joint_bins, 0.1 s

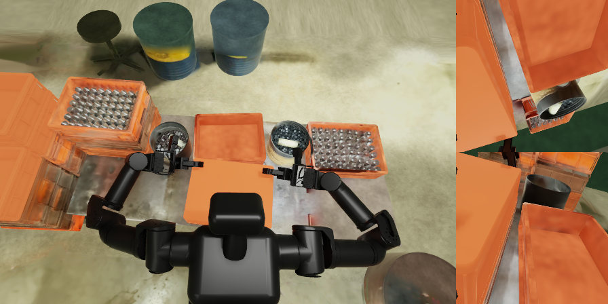R joints -5 -70 20 -118 -123 44 -7, 362 -156 235, 28 80 -53, 18 -59 -79, 107. L joints -21 59 -23 -102 115 67 2, 388 165 234, 15 -84 -53, -28 -55 79, 107. Camera -12 18 1315, 40 1 -92, 3 -100 0

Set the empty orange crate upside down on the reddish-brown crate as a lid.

127 129 129 130 128 129 127 255 128 128 128 129 129 128 129 255
